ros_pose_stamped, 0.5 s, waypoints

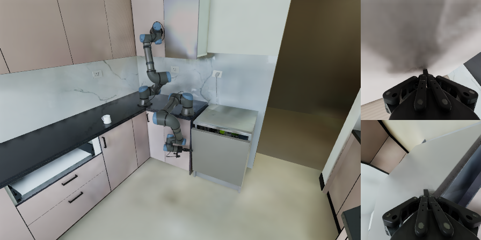R -137 -436 474, 55 -81 -20, 60 55 -58, 1. L 158 258 1643, 61 74 -28, -30 -12 -95, 0. Camera -1641 -1111 1652, 79 43 -43, 48 -88 0
right_pose: {position: {x: -0.1371, y: -0.4358, z: 0.4737}, orientation: {x: 0.133, y: 0.763, z: -0.455, w: 0.440}}
right_gripper: {position: 0.0005}
left_pose: {position: {x: 0.1578, y: 0.2583, z: 1.6434}, orientation: {x: -0.731, y: 0.329, z: -0.159, w: 0.577}}
left_gripper: {position: 0.0000}

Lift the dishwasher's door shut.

right_pose: {position: {x: -0.1174, y: -0.4342, z: 0.4776}, orientation: {x: 0.129, y: 0.759, z: -0.456, w: 0.446}}
left_pose: {position: {x: 0.1675, y: 0.2628, z: 1.6424}, orientation: {x: -0.730, y: 0.335, z: -0.167, w: 0.571}}
left_gripper: {position: 0.0003}
